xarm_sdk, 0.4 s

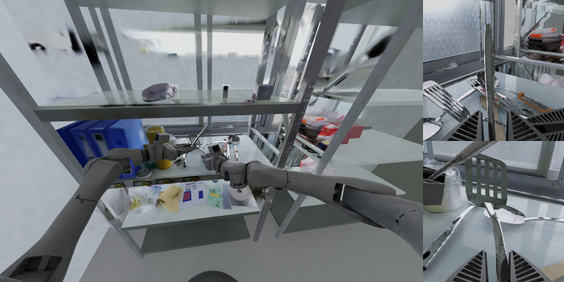R 644 56 89, 83 40 -39, 46 -89 8, 25. L 630 131 167, 66 -71 -24, -73 -68 1, 27. Base. Camera 51 22 541, 87 -1 -50, 0 -100 1
right.set_servo_cartesian([644.4, 55.7, 89.3, 168.8, -66.5, 37.7])
right.set_gripper_position(176)
left.set_servo_cartesian([629.6, 130.6, 167.4, 178.7, -75.9, -45.8])
left.set_gripper_position(189)
base.move(0.0, 0.0, 0.0)

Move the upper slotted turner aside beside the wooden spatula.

right.set_servo_cartesian([644.8, 55.9, 78.7, 171.0, -64.5, 35.6])
right.set_gripper_position(140)
left.set_gripper_position(0)
base.move(-0.2, 0.0, 0.0)
